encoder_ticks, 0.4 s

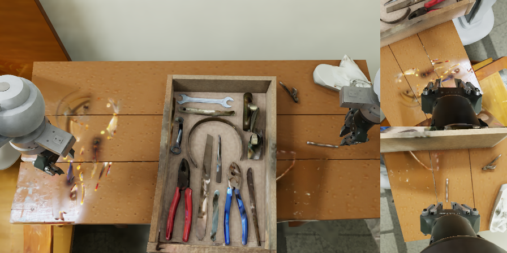R joints -138 -34 77 94 29 -33 -56, 447 -352 66, 0 0 -100, 99 -14 0, 24. L joints 116 16 -67 -115 -7 12 75, 361 346 138, 0 0 -100, -91 42 0, 40. Camera 111 55 943, 40 0 -92, -1 -100 0
473,1657,2923,3115,2377,1670,1408,24,3372,2225,1285,745,1971,2188,2906,40

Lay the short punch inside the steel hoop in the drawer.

484,1649,2896,3110,2406,1669,1433,24,3372,2225,1285,745,1971,2188,2906,40
